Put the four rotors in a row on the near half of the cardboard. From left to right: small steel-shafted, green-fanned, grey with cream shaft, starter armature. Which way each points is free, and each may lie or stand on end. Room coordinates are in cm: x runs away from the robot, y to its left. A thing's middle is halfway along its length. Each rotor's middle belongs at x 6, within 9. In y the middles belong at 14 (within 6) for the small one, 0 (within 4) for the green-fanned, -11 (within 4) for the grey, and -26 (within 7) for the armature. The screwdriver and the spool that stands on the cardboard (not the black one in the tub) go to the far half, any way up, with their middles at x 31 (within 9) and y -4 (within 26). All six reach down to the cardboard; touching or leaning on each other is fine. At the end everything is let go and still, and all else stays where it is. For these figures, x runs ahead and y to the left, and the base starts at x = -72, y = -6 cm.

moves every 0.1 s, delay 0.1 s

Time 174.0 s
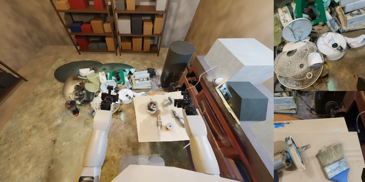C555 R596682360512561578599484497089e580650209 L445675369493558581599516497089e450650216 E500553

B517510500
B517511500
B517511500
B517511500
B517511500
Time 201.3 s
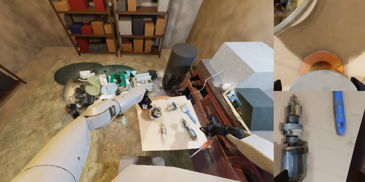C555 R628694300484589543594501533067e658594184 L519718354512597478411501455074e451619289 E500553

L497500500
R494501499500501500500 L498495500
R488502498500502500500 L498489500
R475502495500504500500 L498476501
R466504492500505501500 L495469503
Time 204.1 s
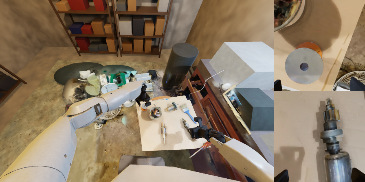C555 R606697297492589545598499519067e650606181 L513698350511597478410500456074e433614289 E500553

R457505492500505502500 L469484482
R469504494499503502500 L475493488
R473503496500504502500e489513501 L478498485
R472501499501505500500e488514503 L479497480
R463501498501505501500 L477494476
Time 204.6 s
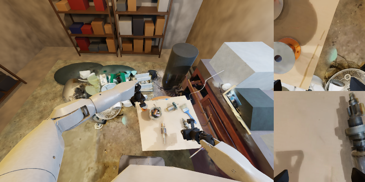C555 R592699294496589545599499512067e641616179 L502691345511597478411500455074e419612286 E500553

R473500498500503502500 L479498486
R471502496500504502500 L480499490
R470503495500505500500e480518499 L484498488
R461504495500506501500e473522498 L486496484
R469501496500503503500 L491499488
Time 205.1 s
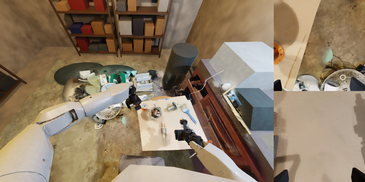C555 R578701293500589545600498504067e632624178 L493689338511597478411500455074e409610281 E500553

R475501499501504501500 L491501494
R475501498501505500500 L495500496
R470502497501504501500 L496500495
R469504495500503502500 L497500495
R484502498 L497501496
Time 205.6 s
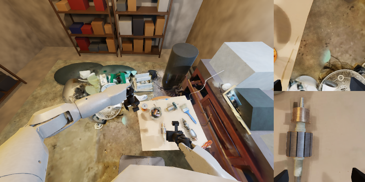C555 R564702291501589545600501497067e621632177 L490688336511597478411500455074e405609279 E500553

R489500501500503501500 L499502498
R492501501e480509492 L501502498
R490501500500502500500e478509490 L501501498
R487502497 L501501498
R488504493499501501500 L501501498
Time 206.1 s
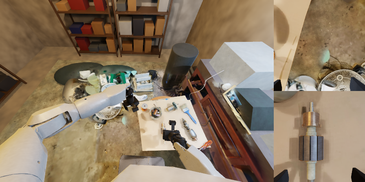C555 R559701292503588547600501493067e612636175 L489688335510597478411500455074e404609278 E500553

R492503496
R494503498500502499500e482505492
R494502498e480506491
R492503496
R496503496
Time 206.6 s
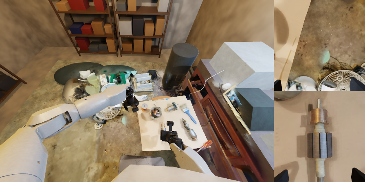C555 R555702291504588547600500491067e606639173 L489688335511597478411500455074e404609278 E500553

R501502499
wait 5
R501506501500500500506
R502512502500500500506
R504523507
R504530512500499500500
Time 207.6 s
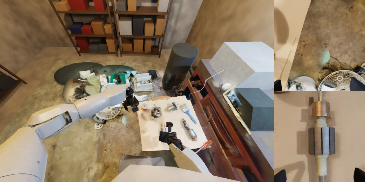C555 R555706290504589545600501491072e605639173 L489688335511597478411500455074e404609278 E500553

R503524512e493506509
R503522515e490507510
R500527516
R496521510
R498510510
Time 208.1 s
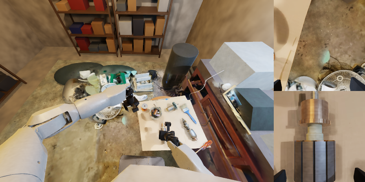C555 R558721295504589544600500492072e603642178 L489688335511597478411500455074e404609278 E500553

R498506510
R498505507
R497501504
R496499502
R496499501
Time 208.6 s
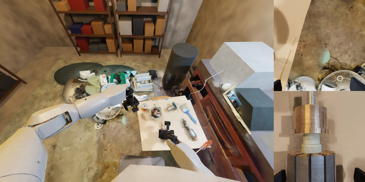C555 R558723298504589545600499492072e602643181 L489688335511597478411500455074e404609278 E500553

R497499501
R497499502
R497503503501499501487
R498506505501499501487
R501505503500500500460e496502501
R502502502500501499460e495502499
R501500500500501500460
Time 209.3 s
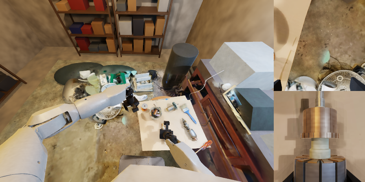C555 R557725299502589546600501493046e602643182 L489688335511597478411500455074e404609278 E500553

R501500500500500500460
R502500500500500500460
R502497500
R501494500
R501487500
R500479501
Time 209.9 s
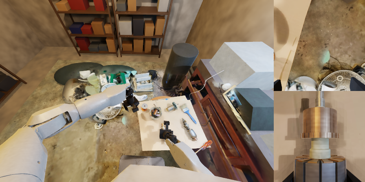C555 R557725298503589545600501493046e601643181 L489688335511597478411500455074e404609278 E500553

R499469504
R500463506
R501467507
R500475505
R500486503
